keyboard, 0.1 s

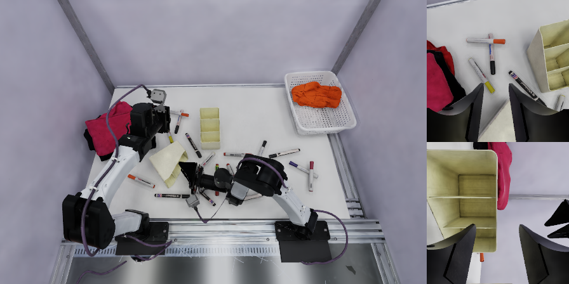R -141 880 392, -98 0 22, 0 -100 0, 54. L -201 742 543, 20 43 88, 97 0 -22, 32. Camera 970, -1 86 51, 100 2 0

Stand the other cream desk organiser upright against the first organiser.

R> a4 r1 w3 x1
